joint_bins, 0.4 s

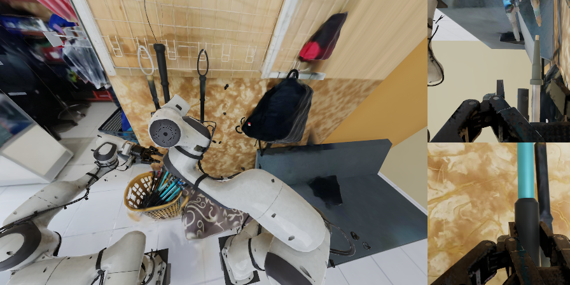R joints 30 -21 9 -107 -45 138 53, 510 69 1125, 91 10 -40, -10 99 3, 27. L joints -96 -74 85 -110 5 102 79, 515 181 771, -23 -90 -37, 97 -21 -8, 54. Camera -30 -20 1462, 68 -18 -71, -18 -98 9

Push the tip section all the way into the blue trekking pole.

102 150 137 144 79 136 164 0 128 128 128 128 128 128 128 158
